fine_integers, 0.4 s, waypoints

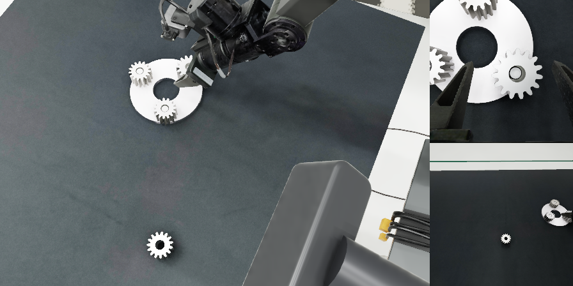R 462 35 51, 62 3 -78, 6 -100 0, 73. Camera 253 363 659, 15 -33 -93, -90 -43 0
46229,3506,5134,-29501,-864,-10306,7283

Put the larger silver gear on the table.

46089,3301,3455,-29530,-953,-10232,7180
